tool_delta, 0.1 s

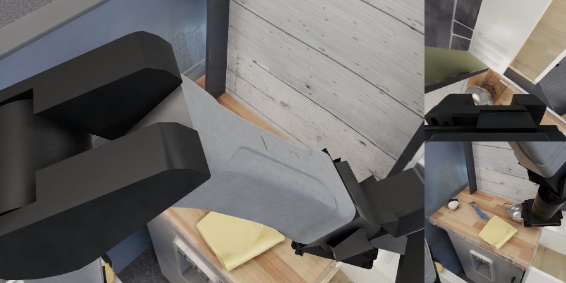R 133 570 258, 24 89 38, -25 44 -86, 25. Camera 598, 0 82 57, 100 0 0

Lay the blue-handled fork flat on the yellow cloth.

R499500485500500498499
